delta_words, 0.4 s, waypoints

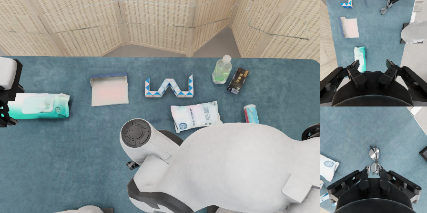R -51 829 156, 1 100 2, -74 2 -67, 28. L -388 580 247, 0 100 1, 3 1 -100, 85. Camera 903, 0 92 39, 100 0 0

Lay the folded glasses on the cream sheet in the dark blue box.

R left 11 down 5 away 5 tipnear 1 cw 1 open 26 L left 1 away 1 tipaway 0
